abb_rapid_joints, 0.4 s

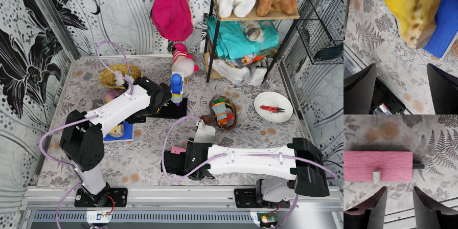R joints 80 90 69 -71 40 96, 127 -63 116, 63 -15 -76, -25 -97 -1, 34. L joints -39 104 87 -89 -45 -61, 262 223 153, 29 70 -66, 38 -71 -59, 66. Camera -117 6 852, 50 3 -86, 1 -100 -3
T_ROB_R: MoveAbsJ [79.7,89.9,68.6,-71.3,40.3,95.7], vmax, fine, tool0;
T_ROB_R: g_MoveTo 34.1;
T_ROB_L: MoveAbsJ [-39.0,104.3,86.6,-89.0,-44.9,-60.9], vmax, fine, tool0;
T_ROB_L: g_MoveTo 66.0;

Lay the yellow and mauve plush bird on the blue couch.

T_ROB_R: g_MoveTo 34.4;
T_ROB_L: MoveAbsJ [-39.2,103.5,88.7,-91.4,-43.4,-61.5], vmax, fine, tool0;
T_ROB_L: g_MoveTo 66.2;
